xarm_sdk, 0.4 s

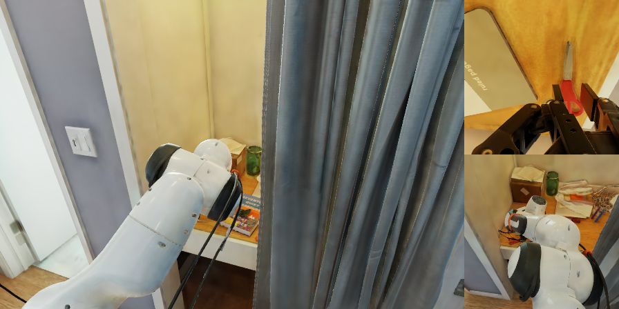R 631 358 43, -6 35 -93, -94 -34 -7, 25. Camera -43 -311 793, 74 52 -43, 57 -82 -2
arm.set_servo_cartesian([631.3, 358.1, 43.2, -176.0, 20.6, -68.4])
arm.set_gripper_position(242)

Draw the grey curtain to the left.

arm.set_servo_cartesian([594.8, 287.3, 99.2, -172.7, 6.0, -62.8])
arm.set_gripper_position(427)
